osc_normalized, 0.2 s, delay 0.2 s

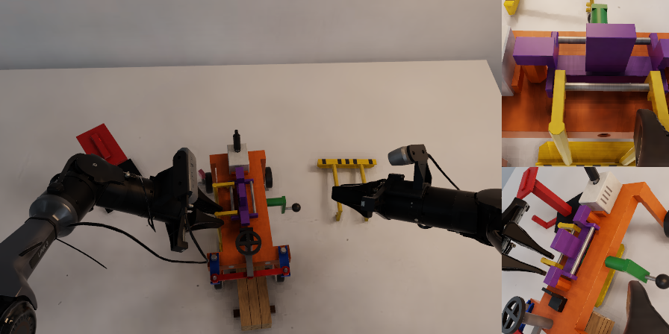R 369 -134 174, 43 79 -44, 45 -61 -65, 22. L 354 75 130, 6 -77 -64, -100 -8 0, 18. Camera 15 26 813, 54 -2 -84, -3 -100 0

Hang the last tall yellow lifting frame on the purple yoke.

[0.002, -0.081, -0.044, -0.181, 0.066, -0.119, 0.55, -0.014, 0.055, 0.052, -0.044, 0.041, 0.133, 0.63]
